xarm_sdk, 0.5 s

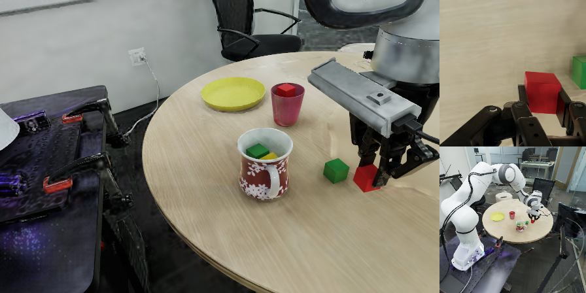R 609 -262 58, -2 1 -100, 2 100 1, 30. Camera 306 -496 375, 20 77 -61, 95 -31 -9
arm.set_servo_cartesian([608.6, -262.2, 58.1, 179.6, -0.9, 178.6])
arm.set_gripper_position(290)

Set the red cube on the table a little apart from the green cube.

arm.set_servo_cartesian([600.3, -276.1, 44.3, 179.9, -0.5, 180.2])
arm.set_gripper_position(0)
